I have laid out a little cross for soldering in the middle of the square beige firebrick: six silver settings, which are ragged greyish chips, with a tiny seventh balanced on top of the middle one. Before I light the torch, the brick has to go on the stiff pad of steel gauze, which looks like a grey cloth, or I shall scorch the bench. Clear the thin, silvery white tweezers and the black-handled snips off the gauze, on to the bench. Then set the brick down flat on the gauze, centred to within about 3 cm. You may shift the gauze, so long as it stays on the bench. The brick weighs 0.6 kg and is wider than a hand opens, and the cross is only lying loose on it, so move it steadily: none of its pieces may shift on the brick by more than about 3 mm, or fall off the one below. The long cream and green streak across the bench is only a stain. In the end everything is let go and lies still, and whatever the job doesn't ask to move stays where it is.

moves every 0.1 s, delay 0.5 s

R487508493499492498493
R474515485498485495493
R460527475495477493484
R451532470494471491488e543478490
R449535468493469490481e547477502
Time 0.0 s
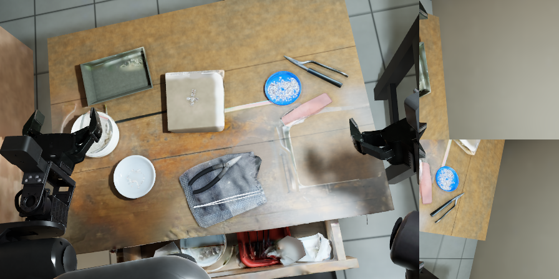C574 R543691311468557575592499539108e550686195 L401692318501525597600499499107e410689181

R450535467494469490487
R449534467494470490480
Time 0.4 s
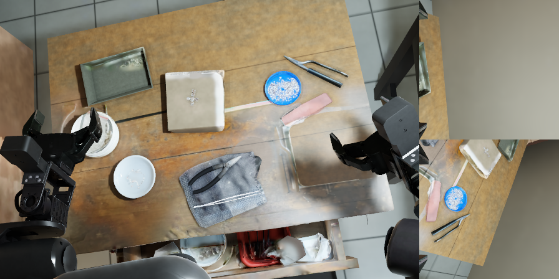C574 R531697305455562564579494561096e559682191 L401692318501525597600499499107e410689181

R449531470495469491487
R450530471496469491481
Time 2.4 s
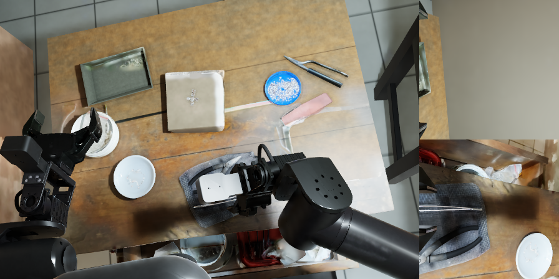C574 R473736274452587490479500598039e568680231 L401692318501525597600499499107e410689181

R498503497499500500469
R499500499500500500481
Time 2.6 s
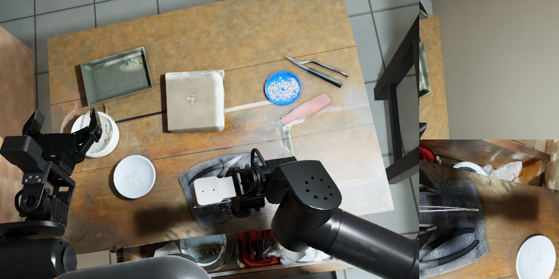C574 R471740273452587490479500598036e565681231 L401692318501525597600499499107e410689181

R499500500500500500495
R500495499500500500495
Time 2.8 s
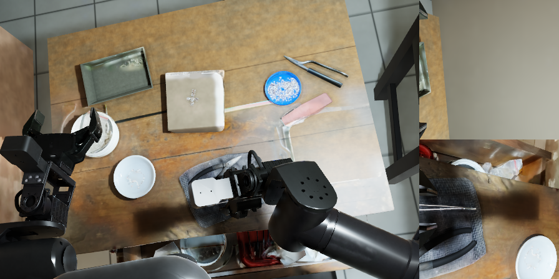C574 R469742273451587490479499598033e564682231 L401692318501525597600499499107e410689181

R500490499500500500495
R499481500
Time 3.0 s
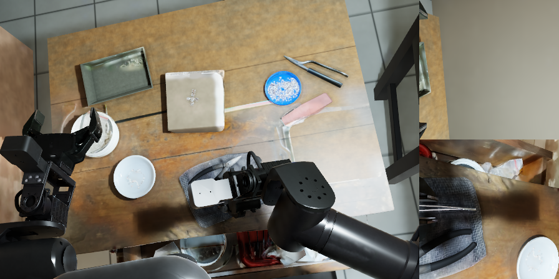C574 R469743273451587490479500598013e564683231 L401692318501525597600499499107e410689181

R500477501
R499484501
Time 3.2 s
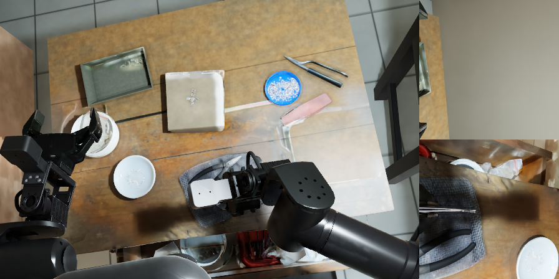C574 R468743273451587490479500598006e563683231 L401692318501525597600499499107e410689181

R499494501
hold
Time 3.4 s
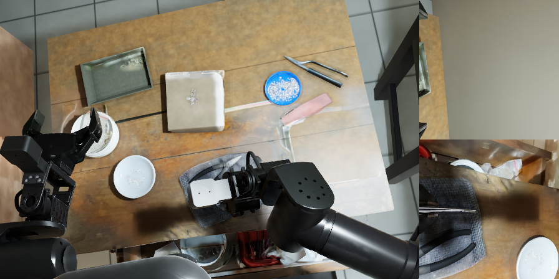C574 R468742273451587489480500598006e563683231 L401692318501525597600499499107e410689181

hold
hold
